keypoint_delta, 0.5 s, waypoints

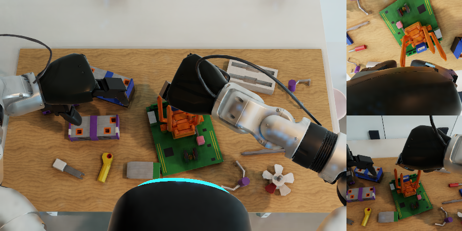R 35 688 318, 10 97 21, -97 4 25, 20, tips -30 70 134, -28 97 126, -56 40 57. L -133 724 307, 36 92 -14, 90 -30 30, 80, tips 11 37 133, 9 130 136, 43 42 57. Camera 859, -1 92 38, 100 1 0

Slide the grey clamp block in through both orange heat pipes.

R500500500506500498493500502t500501500i500499500 L586595468463500392435467441t500501500i500500500
